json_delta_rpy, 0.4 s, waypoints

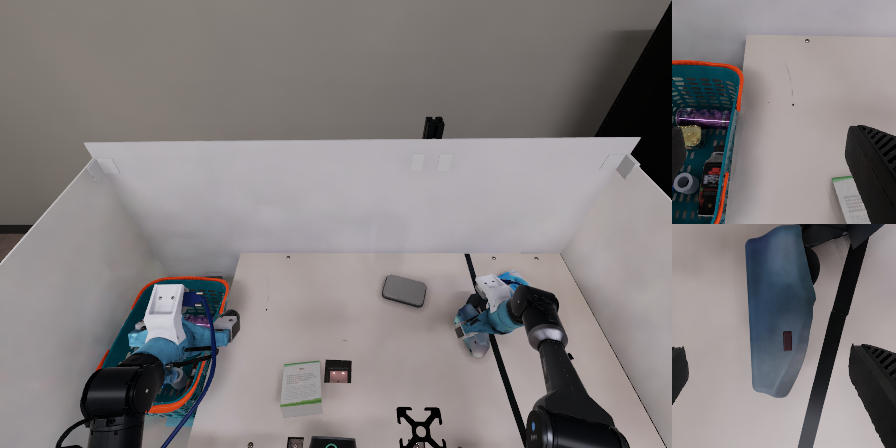R 305 -328 266, 31 5 -95, 25 -97 3, 94. L 211 291 473, 79 0 -62, 0 -100 1, 94. Camera -128 9 1074, 70 3 -71, 2 -100 -3

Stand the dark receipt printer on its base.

{"right": {"position": {"x": 13.8, "y": -5.1, "z": -30.3}, "rotation": {"roll": 0.1, "pitch": 0.0, "yaw": 1.7}}}
